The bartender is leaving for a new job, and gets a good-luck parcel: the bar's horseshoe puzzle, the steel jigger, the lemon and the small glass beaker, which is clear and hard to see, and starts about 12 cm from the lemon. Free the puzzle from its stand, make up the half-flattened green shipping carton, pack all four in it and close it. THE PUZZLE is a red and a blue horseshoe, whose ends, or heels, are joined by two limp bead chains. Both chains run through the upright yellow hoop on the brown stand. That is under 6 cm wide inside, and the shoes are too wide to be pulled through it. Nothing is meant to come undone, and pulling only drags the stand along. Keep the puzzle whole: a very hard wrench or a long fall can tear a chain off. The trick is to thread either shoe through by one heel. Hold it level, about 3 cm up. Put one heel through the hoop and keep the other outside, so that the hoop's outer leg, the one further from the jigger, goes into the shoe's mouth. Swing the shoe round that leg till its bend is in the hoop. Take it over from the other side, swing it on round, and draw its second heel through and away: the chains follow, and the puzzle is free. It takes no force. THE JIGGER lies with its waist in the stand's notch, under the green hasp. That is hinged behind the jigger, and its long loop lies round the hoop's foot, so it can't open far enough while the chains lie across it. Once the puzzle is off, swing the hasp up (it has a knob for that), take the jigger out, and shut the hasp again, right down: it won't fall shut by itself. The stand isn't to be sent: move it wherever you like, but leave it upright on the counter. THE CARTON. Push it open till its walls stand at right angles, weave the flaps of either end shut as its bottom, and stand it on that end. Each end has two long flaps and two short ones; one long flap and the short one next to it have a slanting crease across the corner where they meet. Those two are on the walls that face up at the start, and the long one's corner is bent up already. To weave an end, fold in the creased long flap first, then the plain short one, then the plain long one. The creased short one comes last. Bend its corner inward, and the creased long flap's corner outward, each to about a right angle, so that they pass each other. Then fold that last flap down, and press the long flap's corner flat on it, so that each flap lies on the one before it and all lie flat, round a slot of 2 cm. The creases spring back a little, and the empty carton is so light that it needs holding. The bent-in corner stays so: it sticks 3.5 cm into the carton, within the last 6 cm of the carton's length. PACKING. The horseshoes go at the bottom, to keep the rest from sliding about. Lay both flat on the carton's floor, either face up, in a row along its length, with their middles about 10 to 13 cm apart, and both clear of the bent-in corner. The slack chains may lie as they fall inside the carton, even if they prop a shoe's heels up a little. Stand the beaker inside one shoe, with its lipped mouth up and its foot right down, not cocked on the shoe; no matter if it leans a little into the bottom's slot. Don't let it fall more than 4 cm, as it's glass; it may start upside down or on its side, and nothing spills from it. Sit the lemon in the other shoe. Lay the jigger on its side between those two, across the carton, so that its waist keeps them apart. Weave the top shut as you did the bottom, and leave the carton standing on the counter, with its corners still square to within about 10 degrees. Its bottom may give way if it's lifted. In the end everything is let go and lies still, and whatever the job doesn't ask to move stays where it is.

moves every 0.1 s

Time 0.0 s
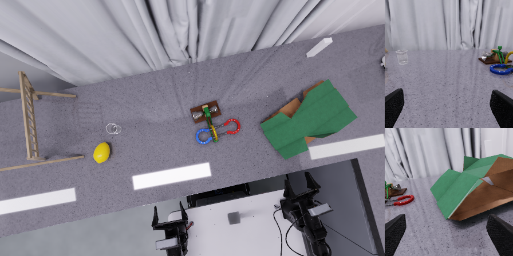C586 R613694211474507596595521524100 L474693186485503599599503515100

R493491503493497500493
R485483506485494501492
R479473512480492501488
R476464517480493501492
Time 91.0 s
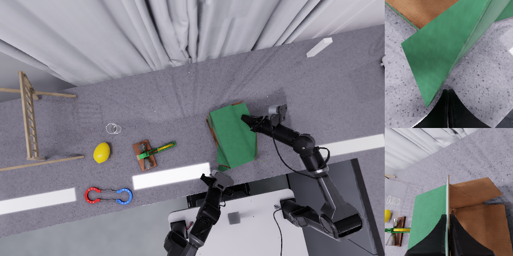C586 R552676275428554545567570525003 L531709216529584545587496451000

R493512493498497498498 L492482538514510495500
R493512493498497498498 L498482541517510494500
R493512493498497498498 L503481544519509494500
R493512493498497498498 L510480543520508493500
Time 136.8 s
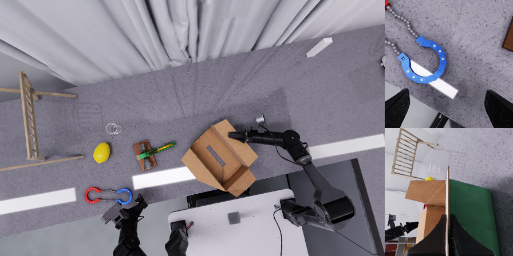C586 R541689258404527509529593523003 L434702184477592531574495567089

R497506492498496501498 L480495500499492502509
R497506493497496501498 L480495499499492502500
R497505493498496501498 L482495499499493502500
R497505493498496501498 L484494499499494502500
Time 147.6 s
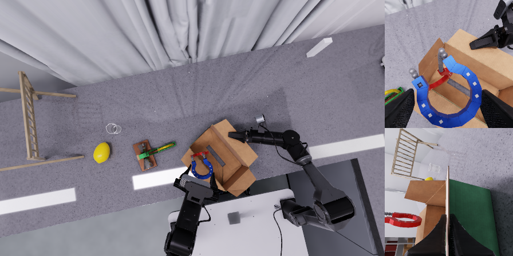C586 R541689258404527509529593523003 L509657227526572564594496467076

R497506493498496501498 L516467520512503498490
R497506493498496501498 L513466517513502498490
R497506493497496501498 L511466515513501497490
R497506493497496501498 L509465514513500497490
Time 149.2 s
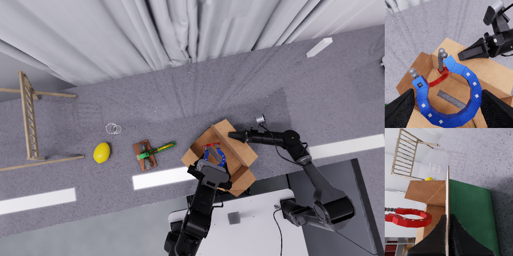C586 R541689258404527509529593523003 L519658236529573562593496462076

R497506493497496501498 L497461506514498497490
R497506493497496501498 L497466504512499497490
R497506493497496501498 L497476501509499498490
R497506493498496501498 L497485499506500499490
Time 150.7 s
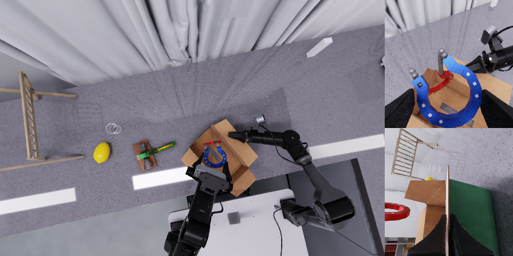C586 R541689258404527509529593523003 L519650238528564571593499464076

R497506493497496501498 L497536511494492514490
R497506493497496501498 L495545514492491516490
R497506493497496501498 L495548514490491516490
R497506493497496501498 L493548513490491515490
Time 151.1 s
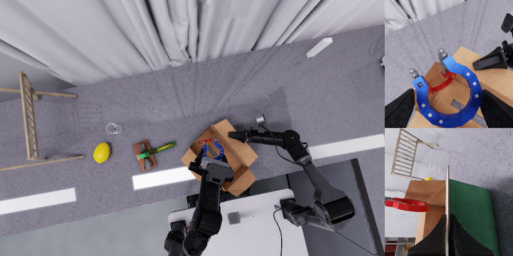C586 R541689258404527509529593523003 L518660242513571569595510471076

R497506493497496501498 L492543510490491510490
R497506493497496501498 L491539508490491506490
R497506493497496501498 L490536506490491504490
R497506493497496501498 L489535505490492503490
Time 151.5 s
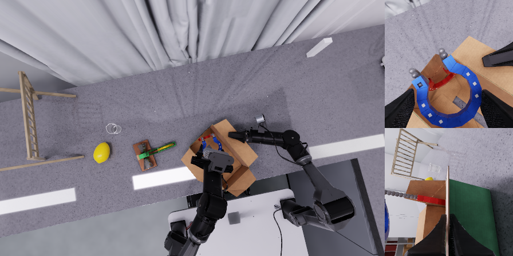C586 R541689258404527509529593523003 L518670245507576564597511477076

R497506493497496501498 L488533503491493503490
R497506493497496501498 L488531501492494504490
R497506493497496501498 L490528499493495504490
R497506493497496501498 L492526499493495504490
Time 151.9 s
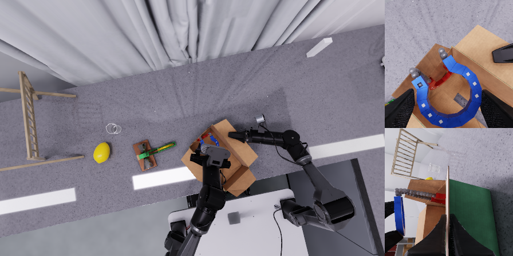C586 R541689258404527509529593523003 L517677246504580560598510480076

R497506493497496501498 L492525499493496504490
R497506493497496501498 L491525499493496504490
R497506493497496501498 L491526498493496504490
R497506493497496501498 L491526497493496504490
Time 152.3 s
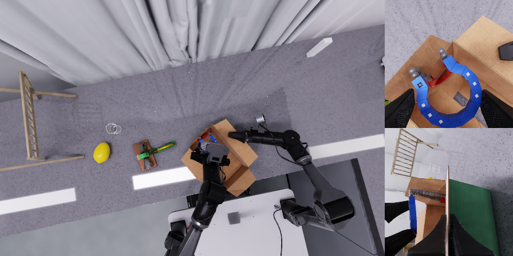C586 R541689258404527509529593523003 L517683247502582557598510482076

R497506493497496501498 L491521497495496504490
R497506493497496501498 L491515496496497504490
R497506493497496501498 L495515490494498504490
R497506493497496501498 L498515484493499504490
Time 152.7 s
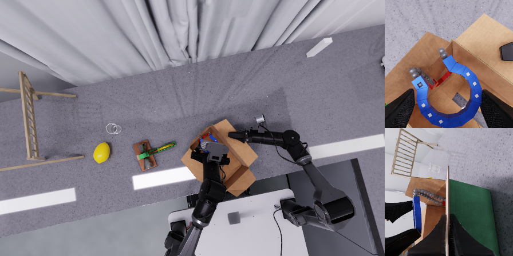C586 R541689258404527509529593523003 L517684247503582557598509482076

R497506493497496501498 L501517479492501503490
R497506493497496501498 L504518475491502503490
R497506493497496501498 L505519474489503502490
R497506493497496501498 L505519475488504502490
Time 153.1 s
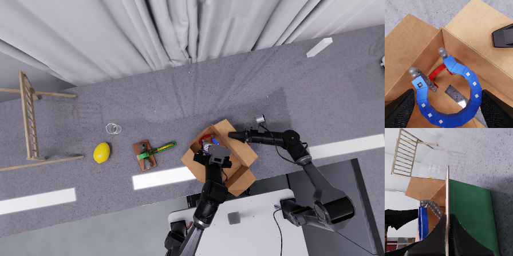C586 R541689258404527509529593523003 L520688243506585552598506479076

R497506493497496501498 L504523476487506502490
R497506493497496501498 L503527477486507503490
R497506493497496501498 L504530479486509503490
R497506493497496501498 L504532481486509503490
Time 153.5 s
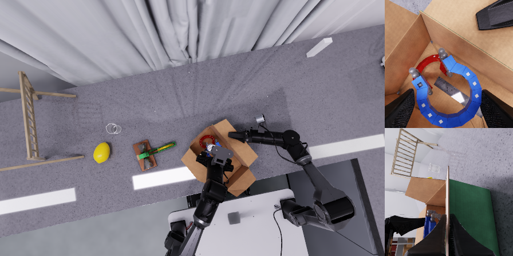C586 R541689258404527509529593523003 L524691239512589545595502470076

R497506493497496501498 L506535483486510503490
R497506493497496501498 L509536484487510502490
R497506493497496501498 L511533483489510503490
R497506493497496501498 L512530483491510503490
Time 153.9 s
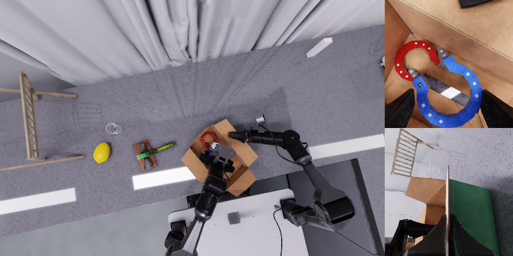C586 R541689258404527509529593523003 L528699237517592536592499460076

R497506493497496501498 L514527481492510503490
R497506493497496501498 L517526479493510503490
R497506493497496501498 L518524480494508503490
R497506493497496501498 L518524482493506503490
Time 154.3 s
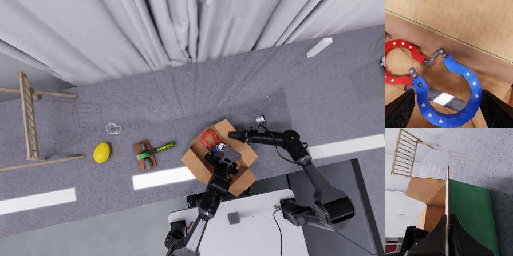C586 R541689258404527509529593523003 L533702235521591535588499452076

R497506493497496501498 L512530484493503503490
R497506493497496501498 L510536485493502503490
R497506493497496501498 L509536486493503503490
R496506492497496501498 L508532487494503503490
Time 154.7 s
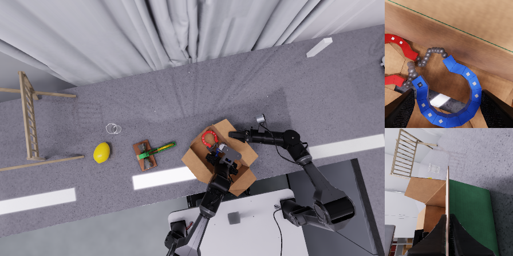C586 R542689259404528510529593524003 L535708234520592533588498452076

R496506492497496501498 L507524488494503503490
R496506492497496501498 L506519488495502503490
R496506491497496501498 L506516488495502503490
R496506491497496501498 L506516488495503502490
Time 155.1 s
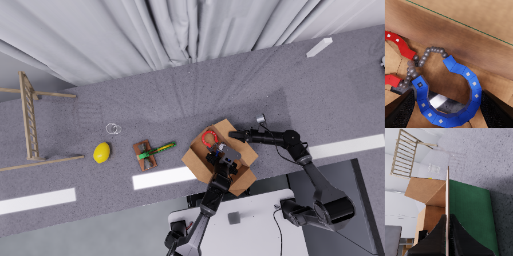C586 R542689259404528510529593524003 L535709234520592533588498452076

R496506491497496501498 L506516488495503503514
R496506491497496501498 L505515488495503503510
R496506491497496501498 L505512490496503502505
R496506492497496501498 L497508491496500502500
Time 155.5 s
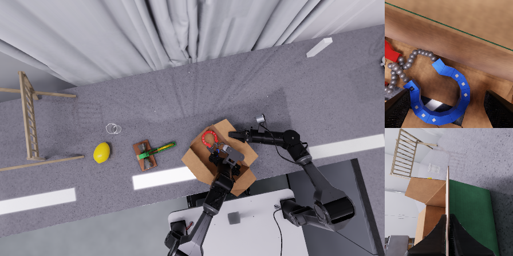C586 R542689258404528510529593524003 L538712233521593531586498449085

R496506491497496501498 L493505494496499502500
R496506491497496501498 L493502496497498501500
R496506491497496501498 L494490497
R496506491497496501498 L495477498
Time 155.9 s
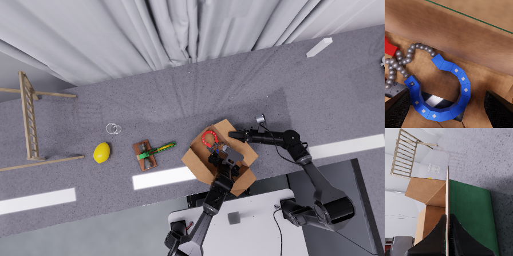C586 R542689258404528510529593524003 L537712231519594528586498448085

R496506491497496501498 L496466499
R496506491497495501498 L497459500
R496506491497495501498 L492453499503498498500
R496506491497496501498 L487449499506497497500
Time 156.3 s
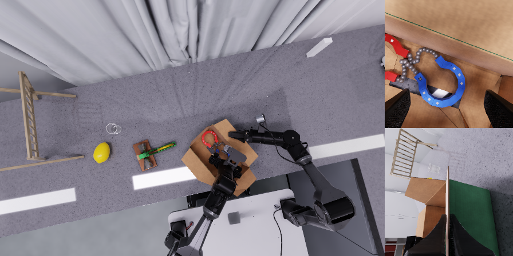C586 R542689259404528510529593524003 L537702231519594529586498449085

R496506492497496501498 L478441499511495495500
R496506492497496501498 L471434499515494493500
R496506491497496501498 L467430499518493492500
R496506491497496501498 L465430499518493492500
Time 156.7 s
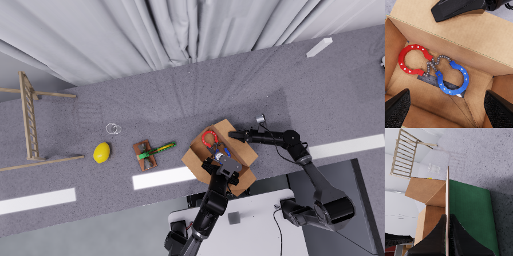C586 R542689258404528510529593524003 L529681231524587544589498454085

R496506491497496501498 L476454500513495495500
R496506491497496501498 L488476502507497497500
R496506491497496501498 L496490503504499499500
R496506491497495501498 L498494504
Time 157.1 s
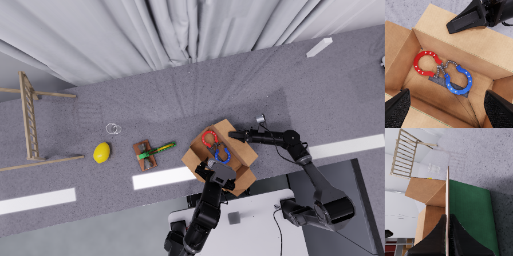C586 R542689258404528510529593524003 L525674230526583550590498456085

R496506491497495501498 L498495504
R496506491497496501498 L498495504
R496506492497496501498 L498495504
R496506492497496501498 L499495503
R496506491497496501498 L500496503
R497506491497496501498 L500497502
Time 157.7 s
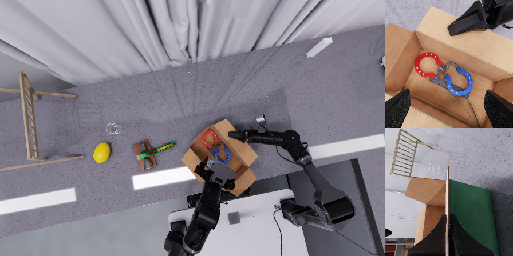C586 R542689258404528510529593524003 L524673231526582551590499457085

R496506491497496501498 L500498501
R496506491497496501498
R496506491497496501498
R496506491497496501498
R496506491497495502498
R496506491497496501498 L475500507500493500500
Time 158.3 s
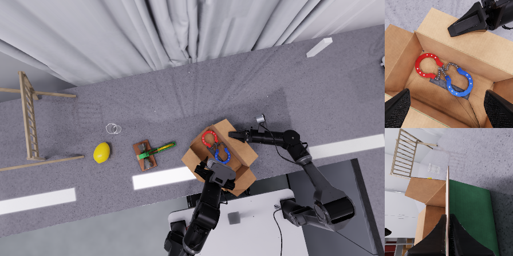C586 R542689259404528510529593524003 L524673231526582552590499457085

R496506491497496501498 L449500514500487500500
R497506492497496501498 L430501519500482500500
R496506491497496501498 L424504519500482500500
R496506491497496501498 L426506518500482499500
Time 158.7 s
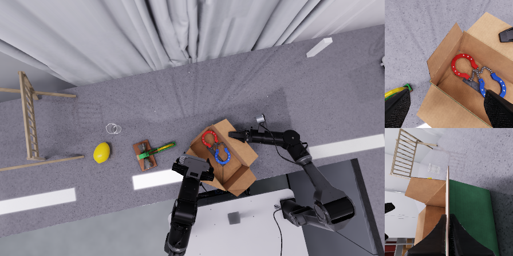C586 R542689259404528510529593524003 L500672238513581558597501477085

R496506491497496501498 L428507518499482499500
R496506491497496501498 L430508518499482498500
R496506491497495501498 L430510520499483498500
R496506491497495501498 L430513522499483498500
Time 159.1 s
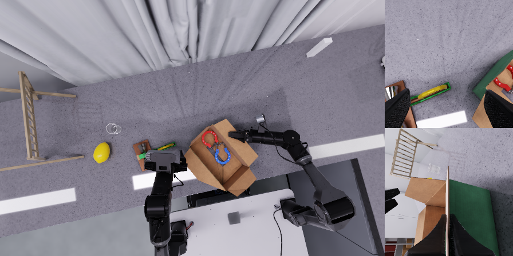C586 R542689259404528510529593524003 L475672243500580560600501498085

R496506491497496501498 L430515523499483498500
R497506492497496501498 L431517522500483498500
R496506492497496501498 L431518522500483498500
R496506491497496501498 L430520522500483498500
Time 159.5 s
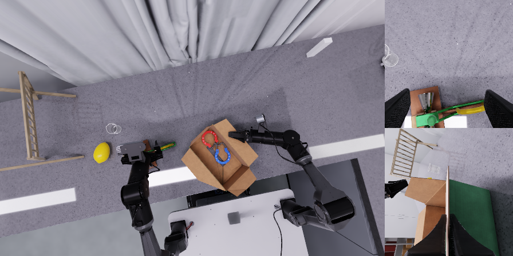C586 R542689258404528510529593524003 L450677250488580558598501518085

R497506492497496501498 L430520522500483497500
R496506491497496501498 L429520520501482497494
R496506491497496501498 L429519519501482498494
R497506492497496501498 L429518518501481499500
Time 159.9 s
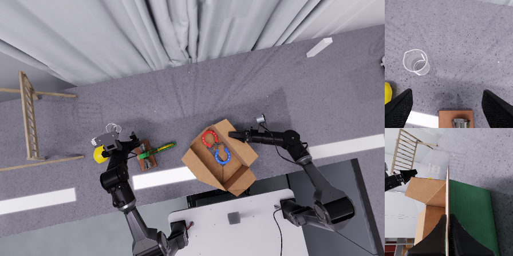C586 R542689258404528510529593524003 L426685257478581555593500537080

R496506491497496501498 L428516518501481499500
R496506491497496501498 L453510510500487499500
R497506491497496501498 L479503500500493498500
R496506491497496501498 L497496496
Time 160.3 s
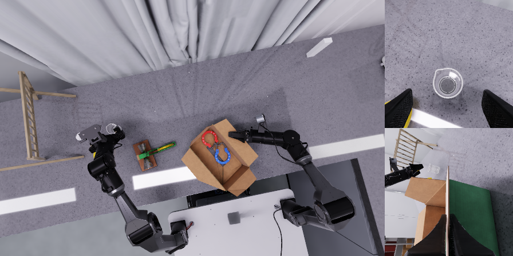C586 R542689259404528510529593524003 L411692261471581551587500549080

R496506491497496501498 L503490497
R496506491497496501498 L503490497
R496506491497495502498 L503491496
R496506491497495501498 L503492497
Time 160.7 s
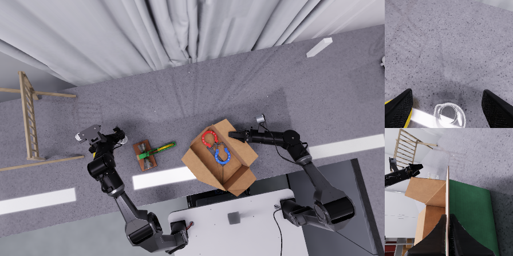C586 R542689259404528510529593524003 L411691261471581551587500550080

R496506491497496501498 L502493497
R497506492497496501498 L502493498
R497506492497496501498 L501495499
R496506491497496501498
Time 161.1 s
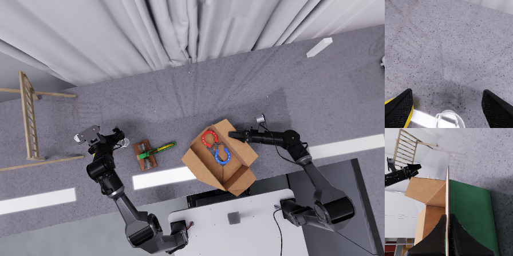C586 R542689259404528510529593524003 L411689260471581552587499550080

R496506492497496501498
R497506492497496501498
R496506491497496501498 L508504488497501499500
R496506491497496501498 L514507479494501497500
R496506491497496501498 L516509476494501497500
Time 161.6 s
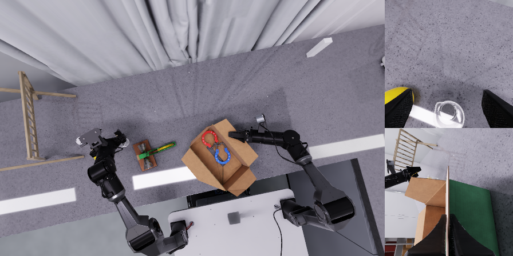C586 R542689259404528510529593524003 L414690256473583549587499550080

R496506491497496501498 L512507484495501498500
R496506491497496501498 L511509486496501498500
R496506491497496501498 L510509488496501498500
R496506491497495502498 L510511488495501498500
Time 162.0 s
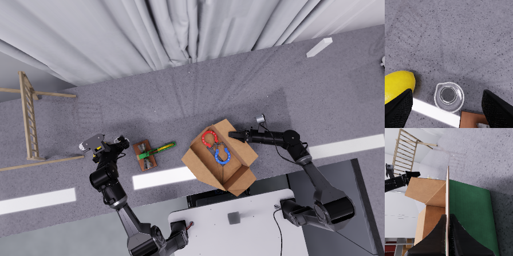C586 R542689259404528510529593524003 L417690250474585546587499550080

R496506491497495502498 L509510491496501498500
R496506491497496501498 L509510492496501498500
R497506492497496501498 L509511492496501498500
R497506492497496501498 L509511493496501498500
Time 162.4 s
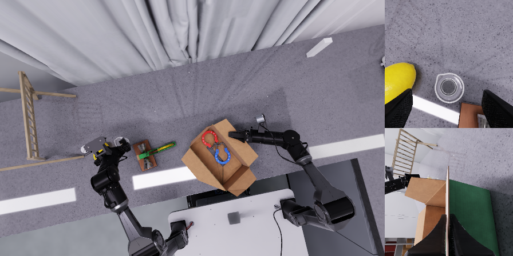C586 R542689259404528510529593524003 L419690247475586545587499550080

R496506491497496501498 L509511493495501498500
R497506492497496501498 L508511494495501498500
R497506492497496501498 L507511496496501498500
R496506491497496501498 L505511498497501499500
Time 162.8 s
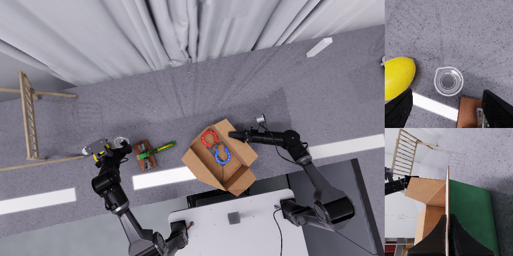C586 R542689259404528510529593524003 L420690246476587544587499550080

R497506492497496501498 L504511499497501499500
R497506492497496501498 L503510500497501499500
R496506491497496501498 L503510501
R496506492497496501498 L503509501
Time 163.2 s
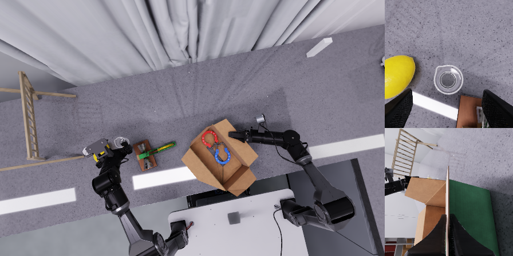C586 R542689259404528510529593524003 L420690245476587543587499550080

R497506492497496501498 L502509501
R497506491497496501498 L501508500
R496506491497496501498 L501507500
R497506492497496501498 L500507500
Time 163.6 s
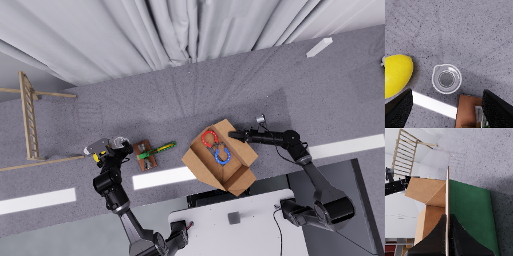C586 R542689259404528510529593524003 L421691246477587543587499549080

R496506491497496501498 L500505500
R497506491497496501498 L499503500
R497506492497496501498
R496506491497496501498
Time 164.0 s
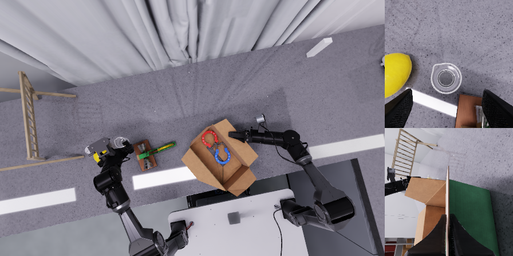C586 R542689259404528510529593524003 L421693246478588542587499549080

R496506491497496501498
R496506491497496501498
R496506491497496501498 L497510504499500500500
R496506491497496501498 L494519507498500499500
R496506491497496502498 L494519507
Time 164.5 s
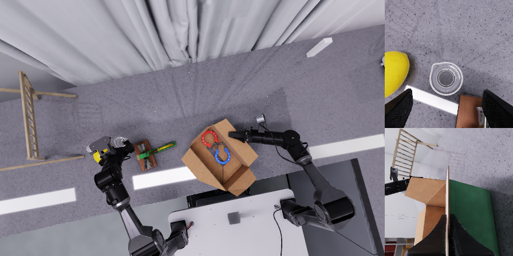C586 R542689259404528510529593524003 L421697246479590539587499549080

R496506491497495502498 L494516509
R496506491497495501498 L493512509
R497506491497496501498 L493510508
R497506492497496501498 L494509507
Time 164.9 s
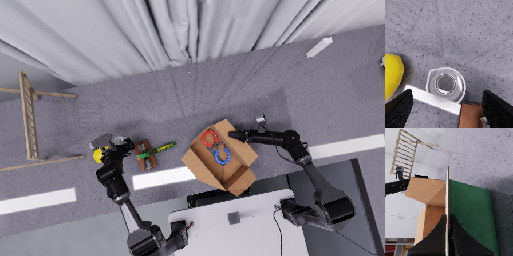C586 R542689259404528510529593524003 L420702248479590539587499549080

R497506492497496501498 L494508506
R497506492497496501498 L494507505
R497506492497496501498 L495506504
R497506492497496501498 L495505504
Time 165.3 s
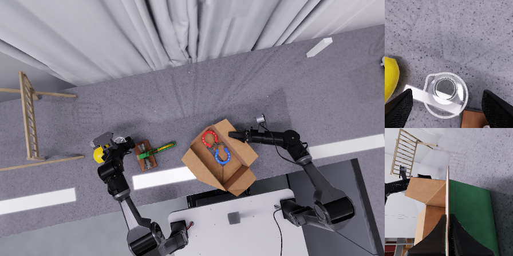C586 R542689259404528510529593524003 L419705250479590539587499549080

R497506492497496501498 L495504504
R497506492497496501498 L495504504
R497506492497496501498 L496501503
R497506492497496501498 L496499502
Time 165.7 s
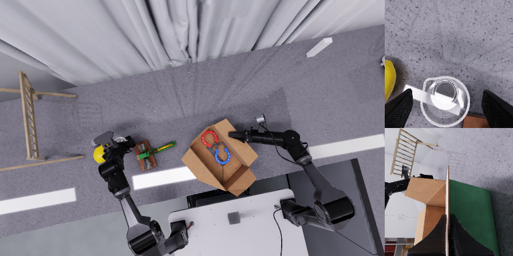C586 R542689259404528510529593524003 L419707251479590539587499549080

R497506492497496501498 L497497501
R497506492497496501498 L497496501
R497506492497496501498 L497496501502499501460
R497506492497496501498 L497497500502499501460
